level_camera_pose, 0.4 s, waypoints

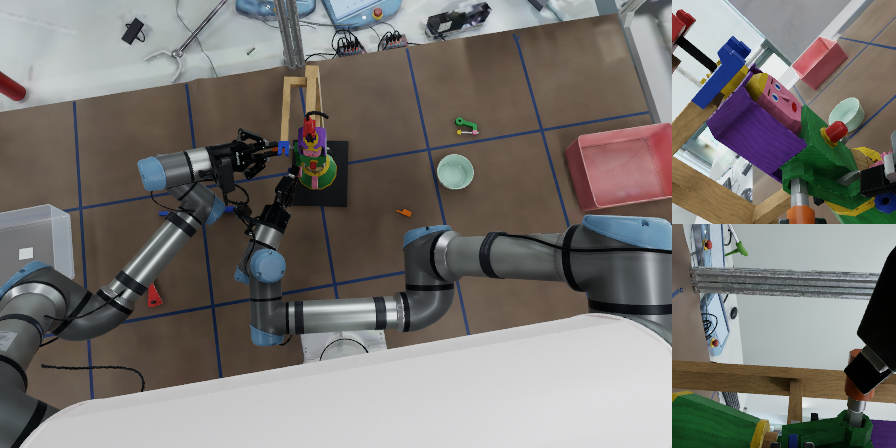R -119 1066 339, 36 4 93, 0 -100 5, 18. L -167 1011 383, 88 35 33, -2 72 -70, 20. Camera 1347, -1 98 18, 100 1 0
R470767335536504593500400505018 L458753346588535533498572430020

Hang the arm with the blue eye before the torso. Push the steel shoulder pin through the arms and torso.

R470767335536504593500400505000 L459753346588535533498572430000
